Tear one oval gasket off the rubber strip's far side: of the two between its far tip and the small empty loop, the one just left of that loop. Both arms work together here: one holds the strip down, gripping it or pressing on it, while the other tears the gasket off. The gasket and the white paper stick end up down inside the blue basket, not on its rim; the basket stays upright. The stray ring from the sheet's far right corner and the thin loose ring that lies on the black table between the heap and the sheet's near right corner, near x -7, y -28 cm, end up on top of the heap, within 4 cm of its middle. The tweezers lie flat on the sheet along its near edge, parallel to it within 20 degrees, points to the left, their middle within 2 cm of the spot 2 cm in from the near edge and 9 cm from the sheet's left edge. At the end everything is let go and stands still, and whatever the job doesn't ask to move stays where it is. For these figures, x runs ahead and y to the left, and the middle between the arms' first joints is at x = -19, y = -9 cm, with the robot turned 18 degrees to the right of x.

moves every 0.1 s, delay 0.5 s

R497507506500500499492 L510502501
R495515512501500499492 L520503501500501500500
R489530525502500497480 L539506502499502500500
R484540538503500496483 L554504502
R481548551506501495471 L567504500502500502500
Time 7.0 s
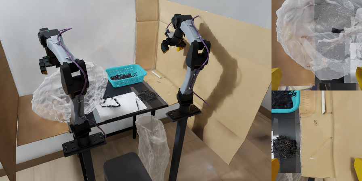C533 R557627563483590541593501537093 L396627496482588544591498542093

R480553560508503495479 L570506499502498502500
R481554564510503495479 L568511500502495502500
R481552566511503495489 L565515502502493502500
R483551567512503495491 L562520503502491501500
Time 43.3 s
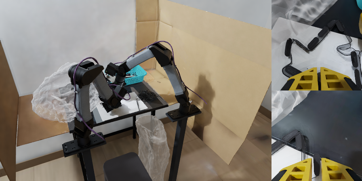C533 R465693541472591530567496574007 L458697515471557576582474551000

L497509493495501502500
L497509493495501502500
L497509493495501502500
R502491503 L497509493495501502500
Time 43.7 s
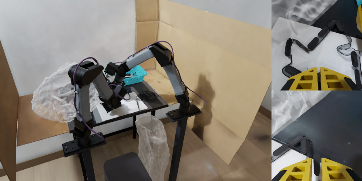C533 R463692541468590530566498575007 L458697515471557576582474551000

R502482505500499499493 L496509493495501502500
R505464514501497498493 L498503496495501502500
R511451521501495496493 L500496500495501503500
R521454541501493494493 L500483500495501503500
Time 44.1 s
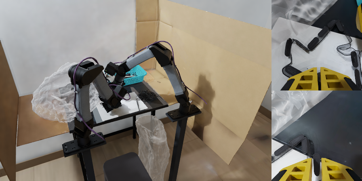C533 R463692541468590530567499575007 L458697515471557576582474551000

R530464559502491491493 L500470499496501502500
R537488571501490488493 L498456494496502500500
R538506573500488486493 L498442493499502498500
R532526566499487486493 L498422490503501496514
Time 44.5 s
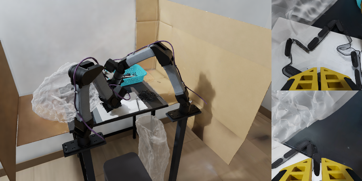C533 R460684542464588530566501575007 L458697515470558576582474551000

R527544559497485485493 L495410485504501495510
R522564542495487485493 L491405476502501496519
R517572531494489488493 L487406469499502497511
R511572517495491491493 L480410466497502498521
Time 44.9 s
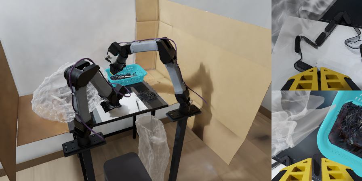C533 R464665564461585534564499577007 L456696510469567568584487552000

R506569512496493494493 L474413464495502499515
R504563506497494495493 L460418469495502499523
R504558505496496495493 L448421475494503499516
R506547504496497495493 L433431486495504499523
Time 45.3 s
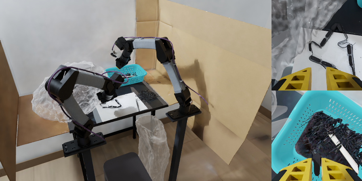C533 R472669585464587534559493580007 L454674502473571565586487550018

R507540503496498496493 L431438494496509500515
R508536500496498495493 L432449505497514500519
R509536499496498495493 L437454516500519501512
R509536498496498494493 L444458524502522503516
